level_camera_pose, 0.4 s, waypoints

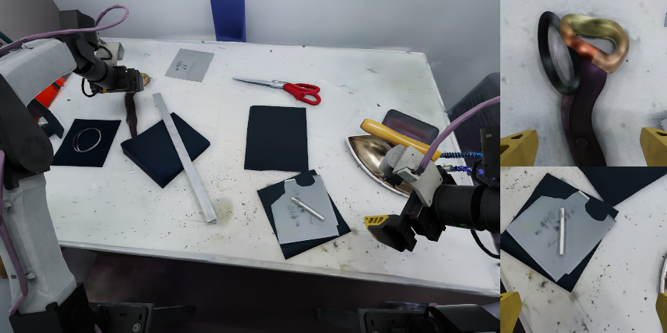R 227 403 154, -45 80 41, 61 -6 79, 94. L -377 498 542, -3 86 51, 100 0 5, 71. Camera 555, -2 88 48, 100 2 0
R557601288455580541561494579094 L406624386497586551600500505071

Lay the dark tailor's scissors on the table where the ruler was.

L405632388497587550600500506072
